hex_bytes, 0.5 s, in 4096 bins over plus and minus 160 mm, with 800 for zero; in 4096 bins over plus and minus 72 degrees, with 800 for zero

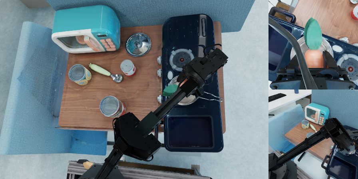R 15 638 175, -45 88 -15, -34 -1 94, 37. Camera 747, -21 94 25, 98 21 0

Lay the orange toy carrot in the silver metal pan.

77C8108C57F77F2801008
